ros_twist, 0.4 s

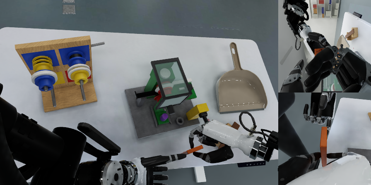R 215 -72 184, -27 76 -59, 95 31 -4, 9, tips -33 104 193, -38 142 212, -44 110 161, -64 116 153, -85 122 146. L 192 -12 203, 37 -93 0, -1 0 -100, 90, tips 37 83 190, 38 201 199, 46 120 151, 68 124 144, 89 128 137. Camera 146 195 762, 39 -19 -90, -7 -98 18

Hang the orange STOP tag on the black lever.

right_twist: {linear: {x: 0.000, y: 0.000, z: 0.000}, angular: {x: 0.00, y: 0.00, z: 0.00}}
right_gripper: {position: 0.000}
right_thumb: {thumb_x: 0.000, thumb_y: 0.000, thumb_z: 0.000}
right_index: {index_x: 0.000, index_y: 0.000, index_z: 0.000}
right_middle: {middle_x: 0.000, middle_y: 0.000, middle_z: 0.000}
right_ring: {ring_x: 0.000, ring_y: 0.000, ring_z: 0.000}
right_little: {little_x: 0.000, little_y: 0.000, little_z: 0.000}
left_twist: {linear: {x: -0.001, y: 0.003, z: 0.003}, angular: {x: 0.00, y: 0.00, z: 0.00}}
left_gripper: {position: 0.095}
left_thumb: {thumb_x: 0.000, thumb_y: 0.000, thumb_z: 0.000}
left_index: {index_x: 0.000, index_y: 0.000, index_z: 0.000}
left_middle: {middle_x: 0.000, middle_y: 0.000, middle_z: 0.000}
left_ring: {ring_x: 0.000, ring_y: 0.000, ring_z: 0.000}
left_little: {little_x: 0.000, little_y: 0.000, little_z: 0.000}
